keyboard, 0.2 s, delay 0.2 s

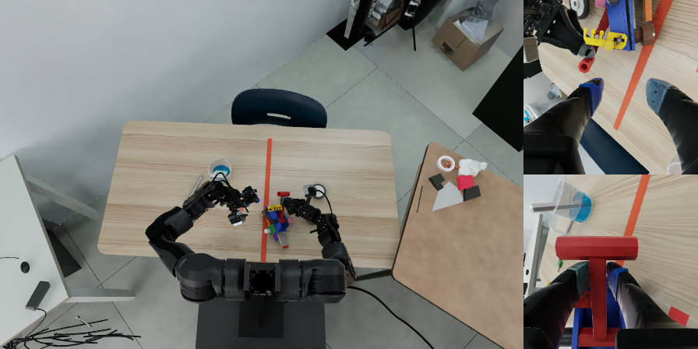R 77 1238 353, -74 40 54, 60 76 24, 13. L -45 1170 326, 63 77 4, -77 63 -12, 39. Camera 1324, -1 94 35, 100 1 0

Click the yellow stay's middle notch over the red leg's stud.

R> a6 r6 s2 i2 l4 x13 L> a17 f6 k3 q8 l1
